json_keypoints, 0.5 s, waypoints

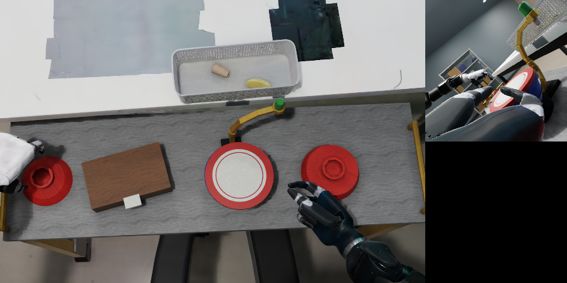R 367 -135 5, 48 85 20, 67 -21 -71, 11, tips -3 99 166, -4 136 176, -13 98 123, -34 102 116, -48 104 110. L 424 370 -7, -6 3 -100, 86 -50 -7, 67, tips 1 106 135, 1 197 134, 10 127 91, 27 127 89, 49 130 87. Camera 172 20 1004, 28 -1 -96, -4 -100 0
{"right": {"points": [309.4, -237.8, -18.6, 356.9, -132.2, 16.3, 377.5, -138.6, -5.7], "thumb": [-3.0, 98.6, 166.3], "index": [-3.6, 136.5, 175.8], "middle": [-13.3, 97.9, 123.1], "ring": [-33.6, 101.5, 116.1], "little": [-48.0, 103.6, 109.9]}, "left": {"points": [431.3, 366.5, 113.1, 461.6, 348.2, -9.5, 386.6, 391.5, -3.8], "thumb": [0.7, 106.2, 135.5], "index": [1.1, 197.3, 134.3], "middle": [9.7, 127.0, 90.7], "ring": [27.3, 127.2, 89.3], "little": [48.8, 130.0, 87.0]}}

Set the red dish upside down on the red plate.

{"right": {"points": [355.4, -286.8, 18.7, 352.7, -162.5, 21.6, 413.6, -177.8, 4.1], "thumb": [-3.2, 89.6, 169.1], "index": [-3.9, 146.7, 177.9]}, "left": {"points": [431.2, 366.4, 112.8, 462.6, 347.3, -9.9, 385.2, 392.1, -4.0], "thumb": [0.8, 107.0, 135.4], "index": [1.1, 196.8, 134.5]}}
